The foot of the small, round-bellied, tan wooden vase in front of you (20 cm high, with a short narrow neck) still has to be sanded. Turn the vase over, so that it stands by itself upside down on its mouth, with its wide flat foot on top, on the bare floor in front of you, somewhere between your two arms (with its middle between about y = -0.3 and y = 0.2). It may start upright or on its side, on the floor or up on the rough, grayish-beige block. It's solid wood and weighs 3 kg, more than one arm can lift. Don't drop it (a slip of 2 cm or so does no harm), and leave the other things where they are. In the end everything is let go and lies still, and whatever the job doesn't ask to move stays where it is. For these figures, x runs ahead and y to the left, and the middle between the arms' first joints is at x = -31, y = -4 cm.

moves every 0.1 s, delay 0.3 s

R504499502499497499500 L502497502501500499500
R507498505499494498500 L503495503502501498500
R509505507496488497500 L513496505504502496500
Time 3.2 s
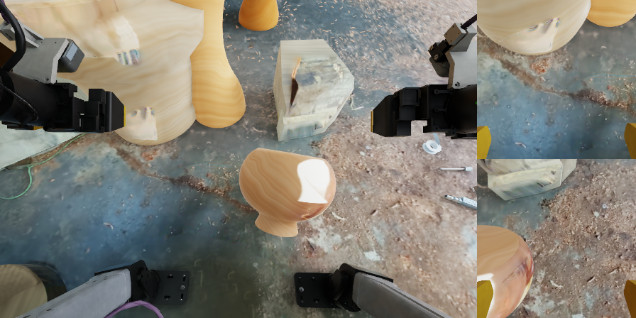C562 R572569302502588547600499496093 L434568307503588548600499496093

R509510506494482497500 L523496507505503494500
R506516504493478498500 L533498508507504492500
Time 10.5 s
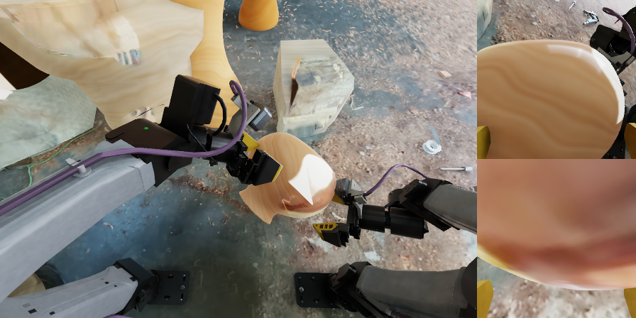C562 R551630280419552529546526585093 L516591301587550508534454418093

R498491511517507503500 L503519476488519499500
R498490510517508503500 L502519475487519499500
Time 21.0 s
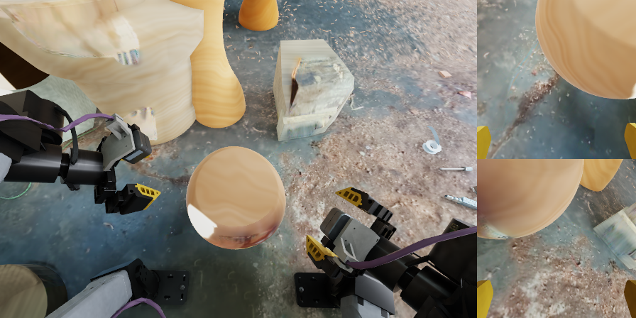C562 R541598271453555569553455572094 L456592291561575523542494409094

R505500502501502498500
R504500502501502498500
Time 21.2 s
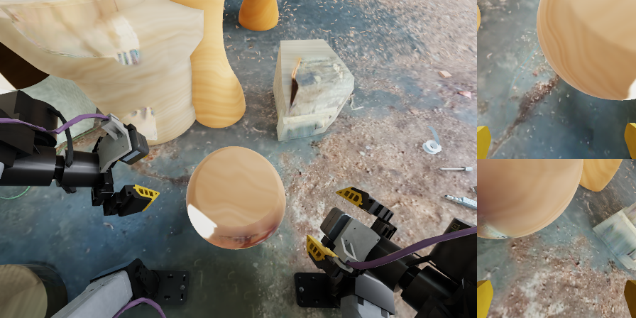C562 R541598271453555569553455572094 L456591290561575526543495410094

hold
hold
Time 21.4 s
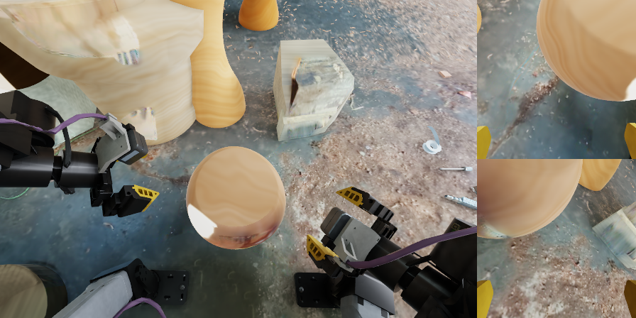C562 R542598271454555570554454571094 L456590290562574526544495410094

hold
hold
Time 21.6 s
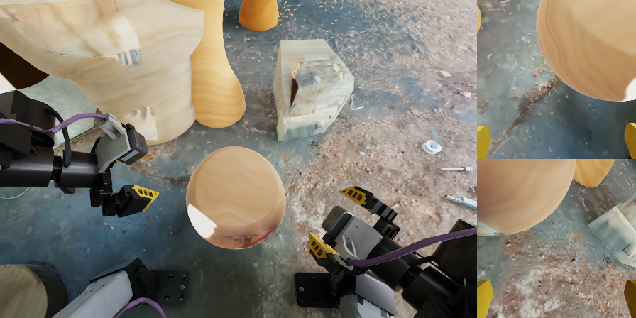C562 R543598271456555571554453570094 L456590290562574526544495410094

hold
hold
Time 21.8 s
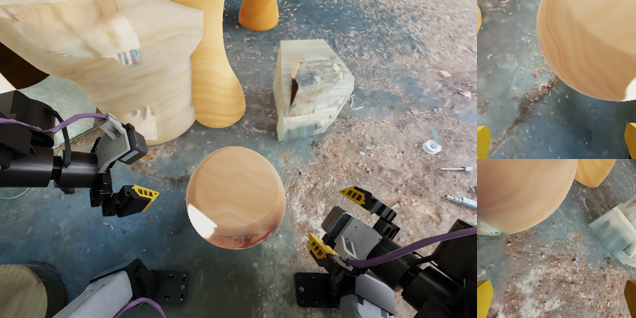C562 R543598271456555571554453570094 L456590290562574526544495410094

hold
hold
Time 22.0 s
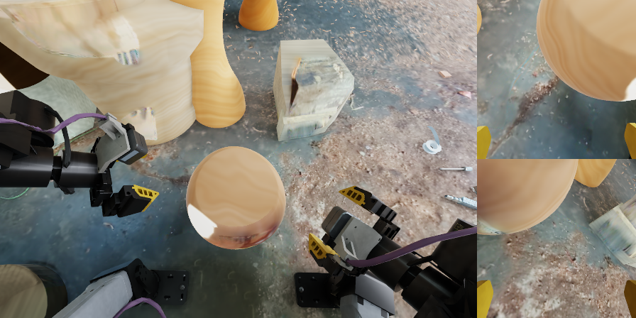C562 R542598271456555571554453570094 L456590290562574526544495410094

hold
hold
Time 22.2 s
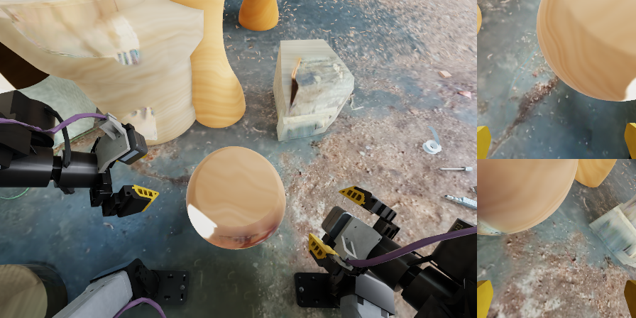C562 R542598271456555571554453570094 L456590290562574526544495410094

hold
hold
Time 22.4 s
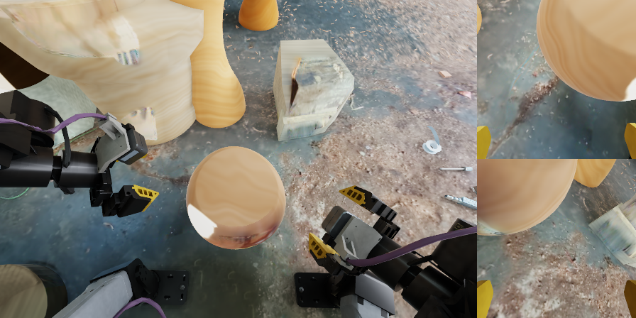C562 R543598271456555571554453570094 L456590290562574526544495410094

hold
hold
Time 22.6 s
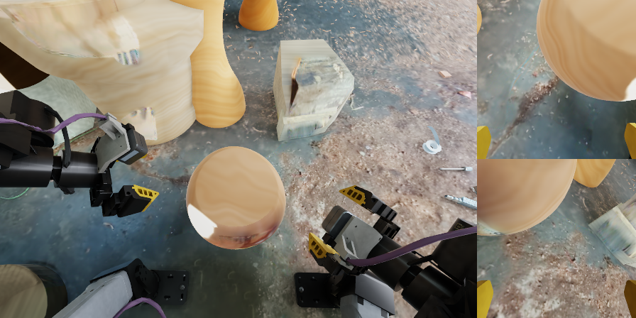C562 R543598271456555571554453570094 L456590290562574526544495410094

hold
hold
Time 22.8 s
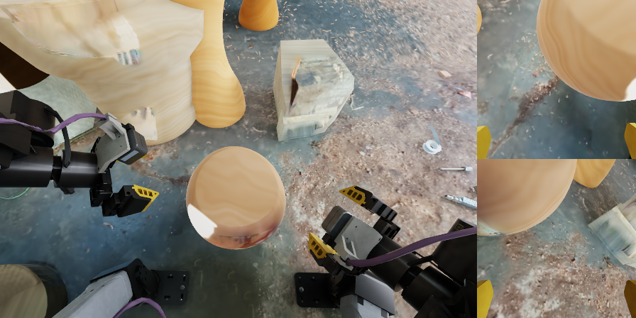C562 R543598271456555571554453570094 L456590290562574526544495410094

done
